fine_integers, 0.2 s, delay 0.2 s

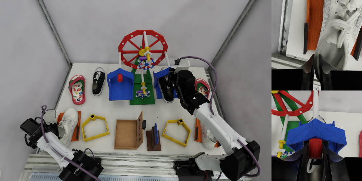R 407 -161 307, 96 9 -27, 9 -100 0, 26. L 130 462 93, 51 21 -83, 25 -96 -9, 5. Camera -127 33 931, 57 0 -82, 3 -100 3
40661,-16132,30741,-24540,-1083,-18676,2599,12960,46159,9293,-28481,-3227,-8273,537

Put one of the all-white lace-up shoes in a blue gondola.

40661,-16131,30770,-24539,-1111,-18696,0,14823,42423,18545,-28083,-2383,-9383,0
